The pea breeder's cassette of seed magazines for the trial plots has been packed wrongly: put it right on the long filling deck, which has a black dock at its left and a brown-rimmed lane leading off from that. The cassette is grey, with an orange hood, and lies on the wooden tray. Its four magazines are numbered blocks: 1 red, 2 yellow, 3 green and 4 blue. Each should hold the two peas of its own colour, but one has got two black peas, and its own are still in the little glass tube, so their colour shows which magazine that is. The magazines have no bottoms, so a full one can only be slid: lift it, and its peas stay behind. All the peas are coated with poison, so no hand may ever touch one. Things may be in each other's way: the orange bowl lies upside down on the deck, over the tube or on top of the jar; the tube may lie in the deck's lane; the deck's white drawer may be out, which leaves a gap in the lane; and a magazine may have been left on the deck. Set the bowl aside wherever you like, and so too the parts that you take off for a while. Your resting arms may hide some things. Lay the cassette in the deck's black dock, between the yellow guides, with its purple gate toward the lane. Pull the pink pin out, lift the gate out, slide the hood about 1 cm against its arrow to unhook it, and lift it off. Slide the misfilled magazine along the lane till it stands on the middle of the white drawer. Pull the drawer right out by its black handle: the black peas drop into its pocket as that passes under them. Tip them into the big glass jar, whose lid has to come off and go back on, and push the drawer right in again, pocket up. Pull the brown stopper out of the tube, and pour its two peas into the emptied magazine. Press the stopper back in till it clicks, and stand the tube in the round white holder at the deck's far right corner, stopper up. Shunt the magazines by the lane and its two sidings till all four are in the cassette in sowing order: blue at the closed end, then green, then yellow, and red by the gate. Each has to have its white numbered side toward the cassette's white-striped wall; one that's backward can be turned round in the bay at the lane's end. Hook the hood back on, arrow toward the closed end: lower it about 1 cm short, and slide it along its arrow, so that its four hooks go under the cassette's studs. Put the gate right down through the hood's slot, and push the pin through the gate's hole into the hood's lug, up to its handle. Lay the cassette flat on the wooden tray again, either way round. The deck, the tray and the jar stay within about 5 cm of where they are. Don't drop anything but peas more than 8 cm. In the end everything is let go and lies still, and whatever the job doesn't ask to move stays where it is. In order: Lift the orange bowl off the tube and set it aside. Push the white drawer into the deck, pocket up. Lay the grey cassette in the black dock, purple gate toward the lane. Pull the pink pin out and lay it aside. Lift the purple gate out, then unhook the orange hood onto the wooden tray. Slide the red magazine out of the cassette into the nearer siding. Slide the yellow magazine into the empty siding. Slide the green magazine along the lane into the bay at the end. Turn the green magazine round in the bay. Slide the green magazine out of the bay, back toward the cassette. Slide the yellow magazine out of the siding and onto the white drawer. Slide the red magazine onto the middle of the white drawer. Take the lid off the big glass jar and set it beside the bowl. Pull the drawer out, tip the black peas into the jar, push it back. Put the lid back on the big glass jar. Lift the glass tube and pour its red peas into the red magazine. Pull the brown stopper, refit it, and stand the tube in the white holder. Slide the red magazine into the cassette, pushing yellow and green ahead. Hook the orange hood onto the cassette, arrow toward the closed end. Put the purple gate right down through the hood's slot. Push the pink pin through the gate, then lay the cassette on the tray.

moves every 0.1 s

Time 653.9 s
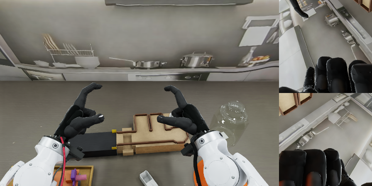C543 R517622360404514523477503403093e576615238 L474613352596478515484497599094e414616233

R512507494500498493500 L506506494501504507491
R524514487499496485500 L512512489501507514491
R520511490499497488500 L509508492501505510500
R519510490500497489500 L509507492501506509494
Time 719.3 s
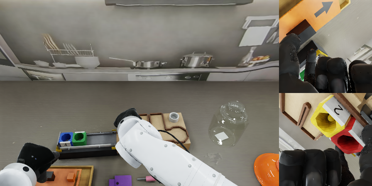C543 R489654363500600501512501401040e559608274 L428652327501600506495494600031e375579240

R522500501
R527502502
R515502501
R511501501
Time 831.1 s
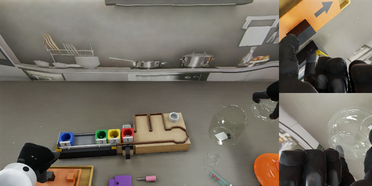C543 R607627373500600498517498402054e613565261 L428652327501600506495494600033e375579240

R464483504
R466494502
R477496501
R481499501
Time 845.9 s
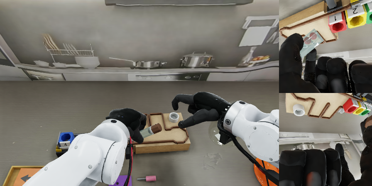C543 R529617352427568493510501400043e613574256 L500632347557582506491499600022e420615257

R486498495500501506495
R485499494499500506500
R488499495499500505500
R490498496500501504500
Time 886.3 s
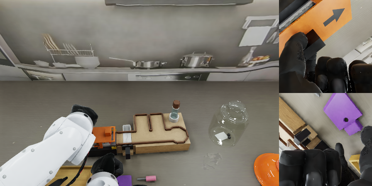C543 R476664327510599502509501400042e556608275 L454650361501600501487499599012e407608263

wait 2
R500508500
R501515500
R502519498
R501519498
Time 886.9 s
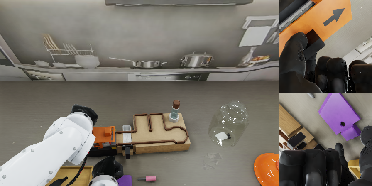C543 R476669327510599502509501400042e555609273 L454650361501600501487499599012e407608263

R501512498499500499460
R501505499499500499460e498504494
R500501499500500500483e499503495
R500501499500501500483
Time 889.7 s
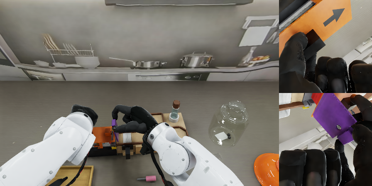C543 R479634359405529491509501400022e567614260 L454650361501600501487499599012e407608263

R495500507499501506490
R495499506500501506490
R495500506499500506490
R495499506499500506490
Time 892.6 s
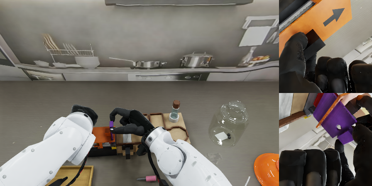C543 R477641363402516487513500401022e559613265 L454650361501600501487499599012e407608263

R500508500
R500507500
R500507500
R500508500
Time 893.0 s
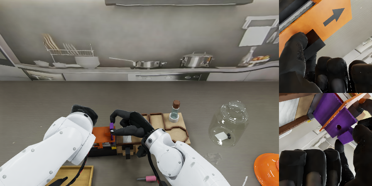C543 R477644363402516487513500401022e558613266 L454650361501600501487499599012e407608263

R500507500
R500504500
R500500500
hold
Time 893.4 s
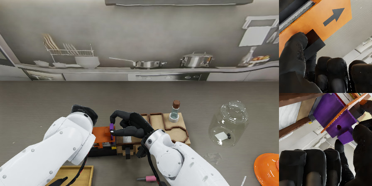C543 R476644363402516487513500401022e558613266 L454650361501600501487499599012e407608263

hold
hold
hold
R501501500500500500514
hold
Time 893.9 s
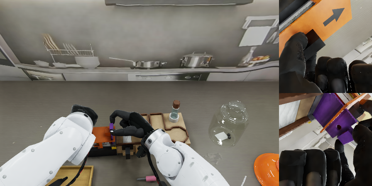C543 R476644363402516487513500401024e558613266 L454650361501600501487499599012e407608263

R501500500500500500515
R500499500500500500507
R514493498501500497500
R527488496501500493500
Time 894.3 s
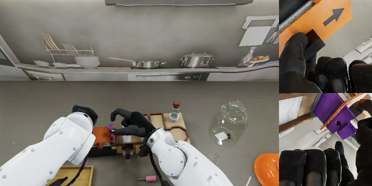C543 R480642363403520487513500401033e562613265 L454650361501600501487499599012e407608263

R530488497501501493500
R523492491502500489500
R521498485502500484500
R521499483503500482500
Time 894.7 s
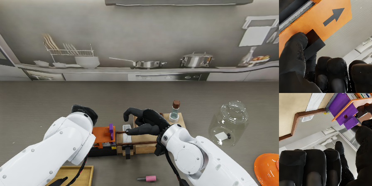C543 R490640360407535489512500401033e572612260 L454650361501600501487499599012e407608263

R519499482502500482500
R516499482502500482500
R515499482502499482500
R512499481502499482500
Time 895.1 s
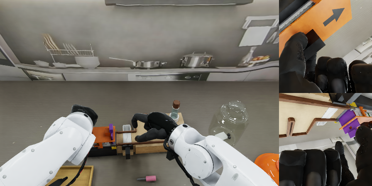C543 R498640353422562491511500401033e584608256 L454650361501600501487499599012e407608263

R511499482502500481500
R507499482502499482500
R506499482502499482500
R506499483502500482500
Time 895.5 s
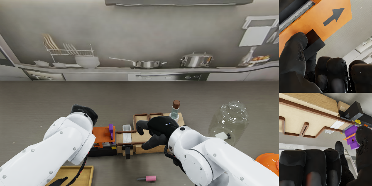C543 R503640347442581494510500400033e590604255 L454650361501600501487499599012e407608263

R506499483502500482500
R504503483502499482500
R503507483502499482500
R501513483502499482500
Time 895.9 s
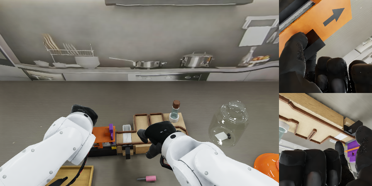C543 R506643341467594497509501400033e591602257 L454650361501600501487499599012e407608263

R500518483502499482500
R495526483501500483500
R492530484500500485500
R493525487500499489500
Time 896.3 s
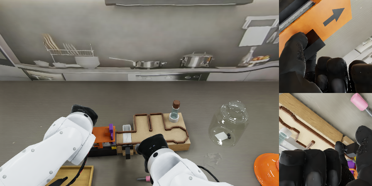C543 R506652335490599500509501400033e587604260 L454650361501600501487499599012e407608263

R494521491500499492500
R495519494500500494500
R495517494500500495500
R496514495500500496500
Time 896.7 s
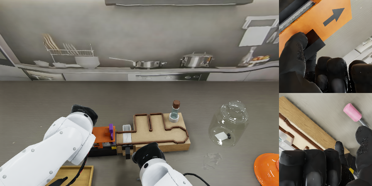C543 R504659333498600501509501400033e584606261 L454650361501600501487499599012e407608263

R496512496499500496500
R497510497500500497500
R497508498500500498500
R498508497500500498500
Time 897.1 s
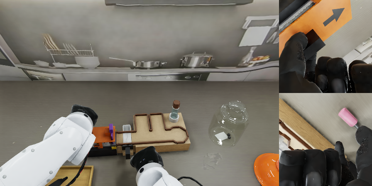C543 R504663332502600501509501400033e581607261 L454650361501600501487499599012e407608263

R498508497500500497500
R497509496
R497506498
R499503499
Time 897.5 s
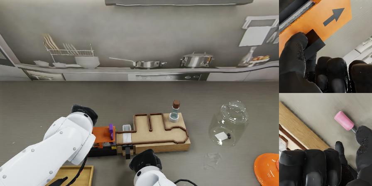C543 R503665331505600501508500400033e580608261 L454650361501600501487499599012e407608263

hold
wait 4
R505503499500502499500
R511505500500505499500
R513508500500506500500
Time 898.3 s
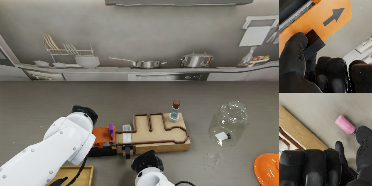C543 R505666331505600501504501400033e580608261 L454650361501600501487499599012e407608263

R513510501500506500500
R509513501500504500500
R504515501
R500509500499500500465
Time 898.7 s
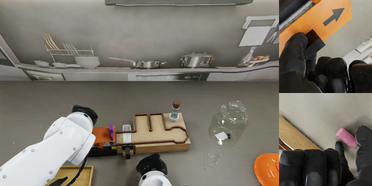C543 R508671331505600501500501400022e579609259 L454650361501600501487499599012e407608263

R500503499499500499465
R500501500500500499493
R500501500500500500493
R501501500500500500493
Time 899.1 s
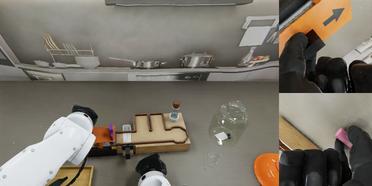C543 R508671331505600501500501400012e579609260 L454650361501600501487499599012e407608263

R499481503
R498461506500500501493
R491450517501498503493
R489452524501498503493
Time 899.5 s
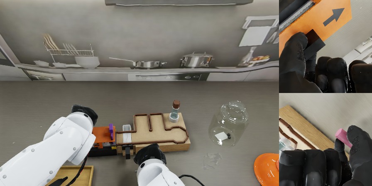C543 R506658334503600499501499400012e580607263 L454650361501600501487499599012e407608263

R486465530502498504493
R483478532501498505493
R486488529500499503493
R486492531501499503493
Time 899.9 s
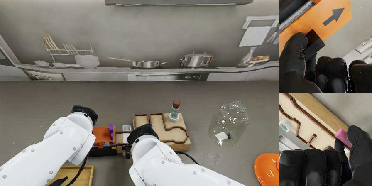C543 R499651346498600499504499400012e576605270 L454650361501600501487499599012e407608263

R484496531501498504493
R486497529501498503493
R492497519
R494498515500500502493e489502504
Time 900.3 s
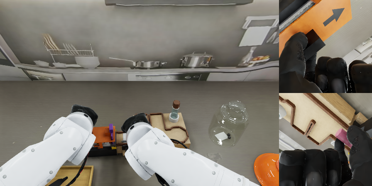C543 R494650355494600500507501400012e570605274 L454650361501600501487499599012e407608263

R492499515e489502503
R493499514500499502493
R494499512
R496498511500500501493
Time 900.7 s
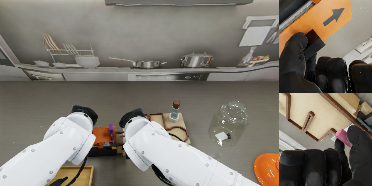C543 R492650360492600500508500400012e567605275 L454650361501600501487499599012e407608263

R495498509
R496498508500499502493
R497498508
R498498508
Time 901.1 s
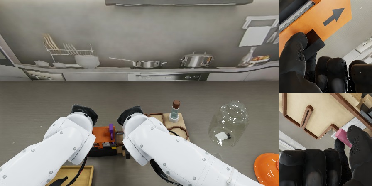C543 R490650362490599499508500400012e565605277 L454650361501600501487499599012e407608263

R497498507
R498498504
R499498502
hold
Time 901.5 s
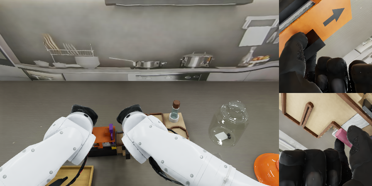C543 R490650363490599499508500400012e564605277 L454650361501600501487499599012e407608263

hold
hold
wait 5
R498500500
R497500499
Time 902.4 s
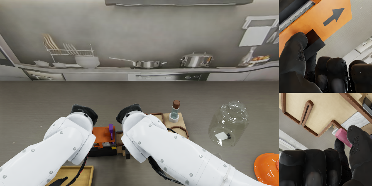C543 R489650364490599499508500400012e563605278 L454650361501600501487499599012e407608263

R496500499500499501493
R496501500
R496501499
R496500499
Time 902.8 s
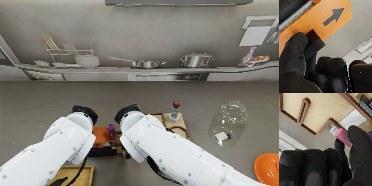C543 R487650364489599499509500400012e563605278 L454650361501600501487499599012e407608263

R495500499
R496501499
R496501500
R496500500
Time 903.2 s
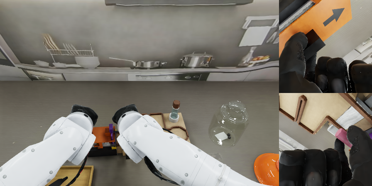C543 R486650363488599499510500400012e561605278 L454650361501600501487499599012e407608263

R494500499
R493500499
R495501499
R496500499
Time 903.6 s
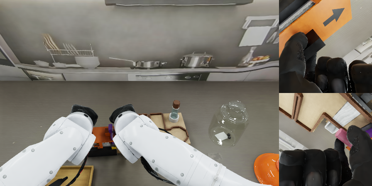C543 R483649363488599499509500400012e559605279 L454650361501600501487499599012e407608263

R494500499
R494500499
R494501499
R494501499
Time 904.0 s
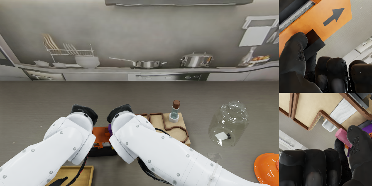C543 R481650363488599499509500400012e558605279 L454650361501600501487499599012e407608263

R495500499
R498500499
hold
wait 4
R496501499
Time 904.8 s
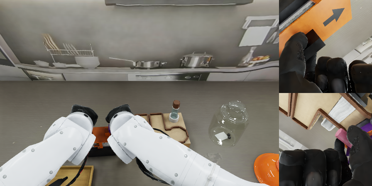C543 R481649363489599499509500400012e557605279 L454650361501600501487499599012e407608263

R494501498
R492501498
R500500500
R500500500500500500493
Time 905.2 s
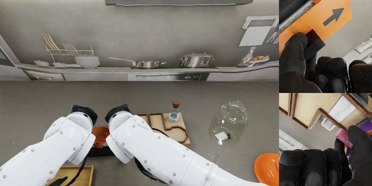C543 R480649363489599500508501400012e556605279 L453650361501600501487499599012e407608263

hold
hold
hold
hold
R500500500500500500515
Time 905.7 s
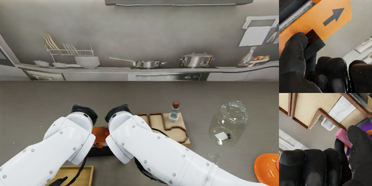C543 R480649363489599500508501400012e556605279 L453650361501600501487499599012e407608263

R500500500500500500515
R500500500500500500510
hold
hold
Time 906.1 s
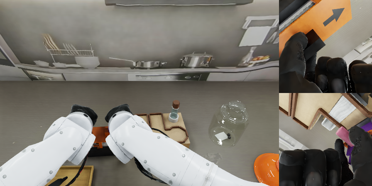C543 R480649363489599500508501400018e556605279 L453650361501600501487499599012e407608263

hold
R506502500500500502500
R511504500
R514505500499500502500
R510503501
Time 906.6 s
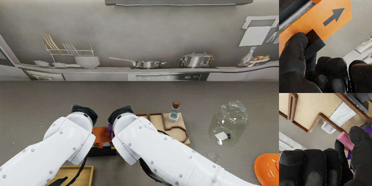C543 R482651363486599499509500400019e559605278 L454650361501600501487499599012e407608263

R510501503
R510501502500501501500
R512502503500501502500
R511502503
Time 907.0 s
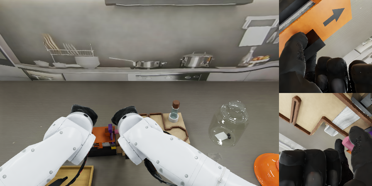C543 R485651363484599499509500400019e561606277 L454650361501600501487499599012e407608263

R511502502500501501500
R509501502
R507501502500501500480
R504500502500501500480
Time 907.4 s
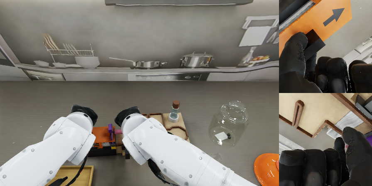C543 R487652363483599498509500400002e563606276 L454650361501600501487499599012e407608263

R503500501
R503499502
R503499502
R504499502
R504499502
R503500502
R504500502
R504500502
R504500502
R504500502
R504500502
R503500501
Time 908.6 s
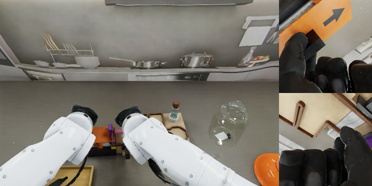C543 R487652363483598498508500400000e563606276 L454650361501600501487499599012e407608263

hold
hold
hold
R497499500
R494499500
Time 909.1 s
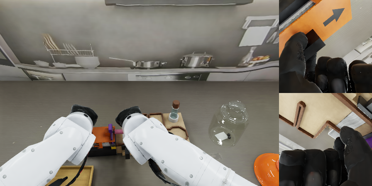C543 R487652364483599498508500400000e563606276 L454650361501600501487499599012e407608263

R495500500
R494500500
R493499500
R494499500
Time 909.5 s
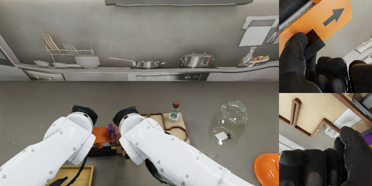C543 R485652363483598498508500400000e561606276 L454650361501600501487499599012e407608263

R494499500
R493500500
R494499499
R494499499
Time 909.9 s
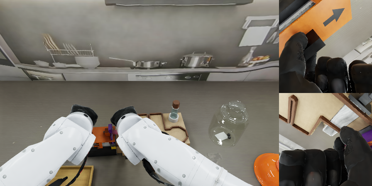C543 R483652363483599498508500400000e560606277 L454650361501600501487499599012e407608263

R492499499
R493499499
R500500500
R500500500500500500500
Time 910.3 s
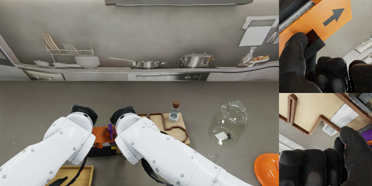C543 R483652364483599499508500400000e559606277 L454650361501600501487499599012e407608263

hold
hold
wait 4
R512492498500500499514 L500499500
R525485495500500498510 L500498500
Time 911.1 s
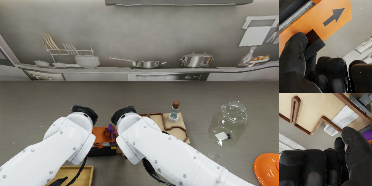C543 R484651363484599498507500400002e560606277 L454650361501600501487499599012e407608263

R533481496501500497505 L499498500
R521488498 L499498501
R520487495500500498514 L499497501
R526484491500499497514 L499497501
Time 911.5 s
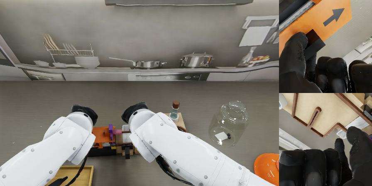C543 R495644361488599499508500400017e570604276 L454650361501600501487499599012e407608263

R531479492501500496506 L498496501
R520487495 L498497501
R519486495501499498515 L498491501
R526483492500499496515 L498486501
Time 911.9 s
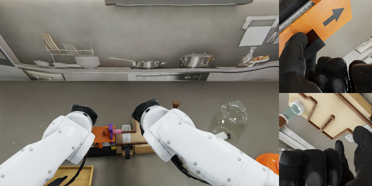C543 R505638358492600499508500400030e578601274 L454649360501600500487500599012e407607263

R532479492500500495507 L498483501
R520485496 L499487502
R527480494501500497515 L491476494502501500492
R539473488501500495515 L484464484
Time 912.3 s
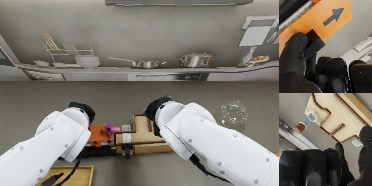C543 R516630354498600499508499400043e586598272 L452642357501600500488501599012e403606262

R530480494502500496507 L478467479502501500492
R510493498 L479478476
L480486477501501500492
L480491477501502500492
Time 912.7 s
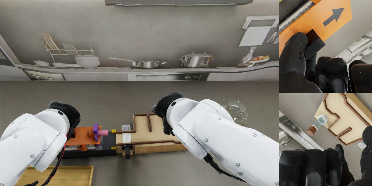C543 R520627353500600500508500400047e591595270 L444634348502600500491500600012e393600254

L477495475
L477498475
L479503476501501501492
L479509475
